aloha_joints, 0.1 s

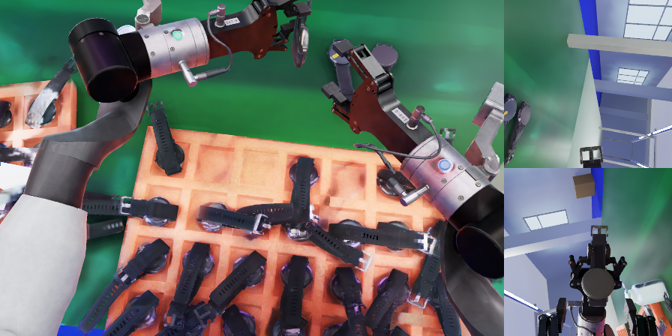R joints -3 9 -3 -113 121 25 -36, 490 -75 230, 76 63 -14, -23 5 -97, 63. L joints -31 7 12 -69 -123 47 33, 586 -20 202, 48 -86 -20, 21 -11 97, 20. Camera 155 7 769, 36 2 -93, 8 -100 0
[-0.537, 0.116, 0.210, -1.208, -2.144, 0.813, 0.581, 0.28, -0.048, 0.151, -0.055, -1.969, 2.112, 0.436, -0.621, 0.89]

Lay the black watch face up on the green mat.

[-0.548, 0.114, 0.214, -1.192, -2.169, 0.801, 0.573, 0.00, -0.062, 0.135, -0.051, -1.979, 2.118, 0.426, -0.619, 0.91]
